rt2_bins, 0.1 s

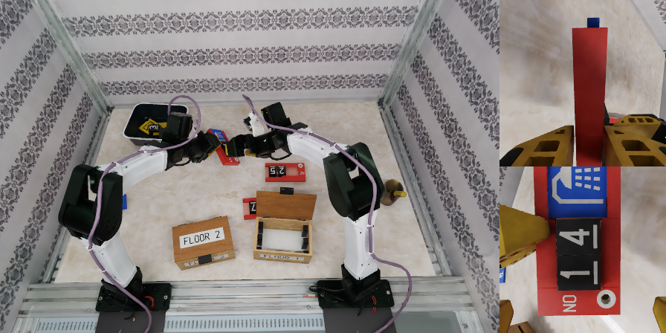R 411 11 119, 17 78 -60, 44 -61 -66, 90. L 436 87 123, 54 -54 -64, 18 -67 72, 16. Camera -167 -41 893, 56 2 -83, -1 -100 -3

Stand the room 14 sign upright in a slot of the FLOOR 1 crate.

0 129 126 130 128 128 127 7 128 128 128 128 128 128 239
